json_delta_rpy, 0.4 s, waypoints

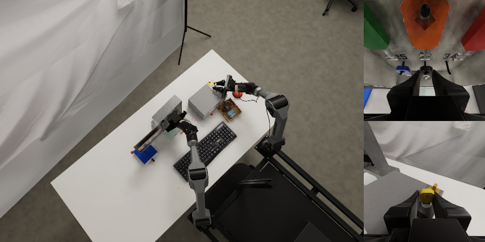R 503 -323 121, 80 46 -39, 50 -87 -1, 25. L 543 35 117, 74 5 -68, 6 -100 -1, 25. Camera 189 252 1434, 21 -19 -96, -68 -73 -1

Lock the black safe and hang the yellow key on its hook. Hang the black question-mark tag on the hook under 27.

{"right": {"position": {"x": 0.2, "y": 0.1, "z": 0.0}, "rotation": {"roll": -0.1, "pitch": 0.0, "yaw": 0.0}, "grip": 0.00}, "left": {"position": {"x": 5.6, "y": 3.7, "z": -2.6}, "rotation": {"roll": 0.3, "pitch": 0.2, "yaw": 0.5}, "grip": 0.15}}
